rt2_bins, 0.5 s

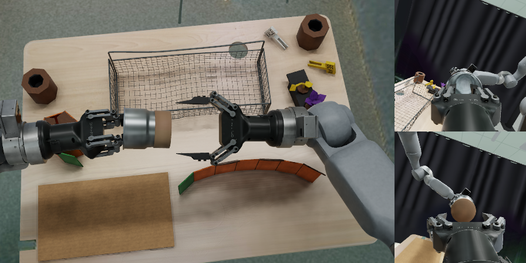R 394 50 259, 5 98 17, 95 -10 30, 90. L 398 104 272, 5 -100 -7, -93 -7 37, 37. Camera 100 46 1077, 33 -4 -94, -11 -99 0

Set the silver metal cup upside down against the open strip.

0 129 138 129 128 128 128 29 128 128 128 128 128 128 115
